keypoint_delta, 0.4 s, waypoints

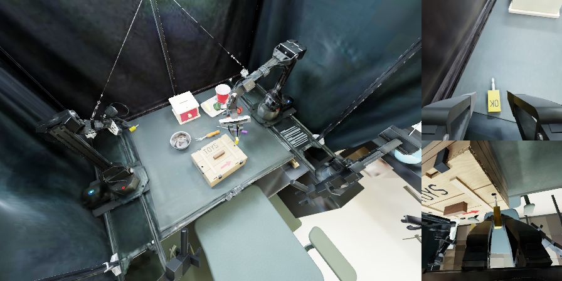R 128 691 434, 12 80 -58, 98 -1 19, 11. L -516 779 595, 52 66 55, 71 3 -71, 40. Camera 837, 0 85 52, 100 0 0

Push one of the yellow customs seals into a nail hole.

R500513500511500502490500498 L501506499506496497499499502
